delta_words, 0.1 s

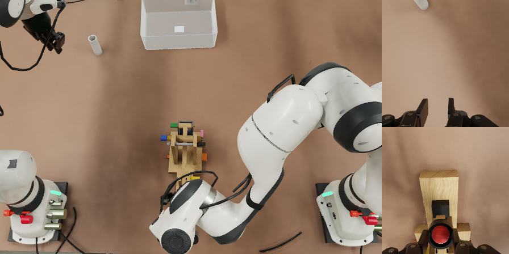R -36 1055 245, 0 87 49, -100 -2 4, 35. L -455 822 669, 0 100 0, 91 0 -41, 30. Camera 1154, -1 91 42, 100 1 0

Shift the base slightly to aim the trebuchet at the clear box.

R up 7 near 3 tipaway 0 open 1 L right 0 close 1
